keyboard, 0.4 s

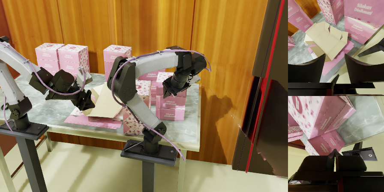R 97 567 993, -11 82 56, 54 53 -66, 0. L -251 619 1042, 70 38 60, 56 23 -79, 69. Camera 760, 0 50 87, 100 0 0

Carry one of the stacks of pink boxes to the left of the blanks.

R> a4 f18 s4 i1 e3 j3 L> d33 f12 s31 i4 e5 l1 x1
